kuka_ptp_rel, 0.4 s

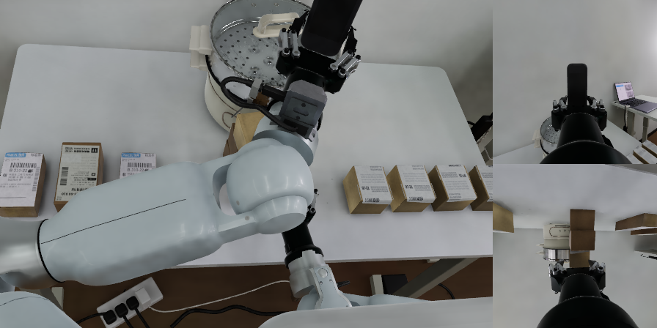R joints -46 58 -48 99 -159 -17 -63, 469 -27 162, 99 15 2, -14 99 -2, 82. L joints 14 -55 36 -130 -59 18 -57, 521 -45 479, 90 -43 0, -43 -90 0, 62. Camera 8 202 915, 52 -19 -83, -11 -98 16

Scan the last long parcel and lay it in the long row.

R: PTP_REL {A1 2.31, A2 0.89, A3 -2.77, A4 0.24, A5 2.86, A6 0.21, A7 -1.64}
R: GRIP(83.0)
L: GRIP(21.3)
